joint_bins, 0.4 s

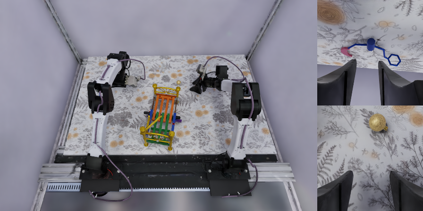R joints -1 126 79 0 -57 -41, 494 -179 40, 38 84 -39, 91 -42 -3, 49. L joints -10 146 135 -77 -17 82, 500 313 50, 7 28 -96, -100 3 -7, 30. Camera -180 10 949, 51 2 -86, 0 -100 -2

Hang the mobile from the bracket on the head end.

133 156 184 72 118 95 149 130 129 123 129 129 130 89
